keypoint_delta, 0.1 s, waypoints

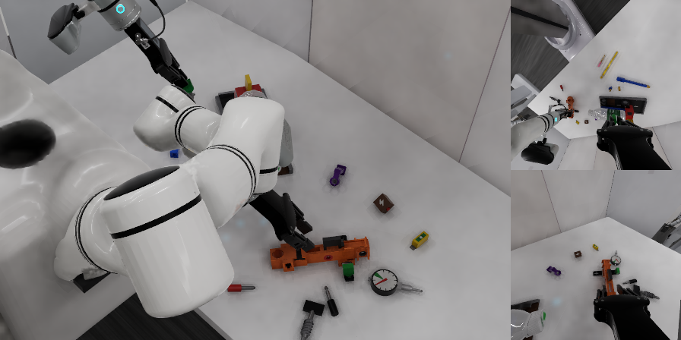R 81 946 685, 61 79 -7, 3 -11 -99, 34. L -128 807 913, 54 83 -10, -13 20 97, 8. Camera 1012, 0 75 66, 100 0 0

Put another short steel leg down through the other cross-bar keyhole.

R500501499497503506499502497 L499500501503498490500501506
